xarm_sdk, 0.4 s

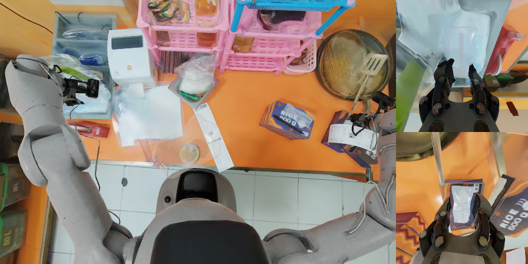R 445 -685 72, 23 -12 -97, -48 -88 0, 51. L 487 514 135, 1 -1 -100, -100 0 -1, 31. Camera 285 13 931, 10 0 -100, 4 -100 0
right.set_servo_cartesian([444.8, -685.2, 71.8, -179.9, -14.9, -28.8])
right.set_gripper_position(360)
left.set_servo_cartesian([486.9, 514.0, 135.3, -179.7, -0.3, -89.7])
left.set_gripper_position(218)

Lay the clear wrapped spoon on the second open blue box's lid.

right.set_servo_cartesian([458.9, -690.0, 139.6, -175.8, -13.5, -29.4])
right.set_gripper_position(423)
left.set_servo_cartesian([483.0, 495.8, 188.9, -177.9, -2.2, -91.4])
left.set_gripper_position(174)
